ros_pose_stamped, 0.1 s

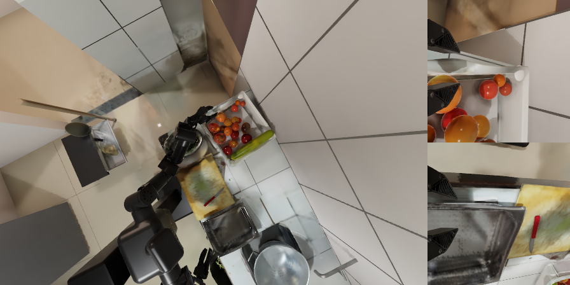R 118 -320 116, 56 42 -72, 79 0 61, 42. L 588 543 132, 78 13 -61, 16 -99 -1, 44. Camera 458 278 1339, 2 5 -100, 90 -44 0
right_pose: {position: {x: 0.1185, y: -0.3199, z: 0.1158}, orientation: {x: 0.604, y: 0.703, z: 0.368, w: 0.080}}
right_gripper: {position: 0.0417}
left_pose: {position: {x: 0.5883, y: 0.5432, z: 0.1324}, orientation: {x: -0.894, y: -0.069, z: -0.442, w: 0.037}}
left_gripper: {position: 0.0438}

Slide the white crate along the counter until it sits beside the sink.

right_pose: {position: {x: 0.1183, y: -0.3199, z: 0.1157}, orientation: {x: 0.604, y: 0.702, z: 0.368, w: 0.080}}
right_gripper: {position: 0.0421}
left_pose: {position: {x: 0.5861, y: 0.5420, z: 0.1076}, orientation: {x: -0.895, y: -0.071, z: -0.439, w: 0.036}}
left_gripper: {position: 0.0426}
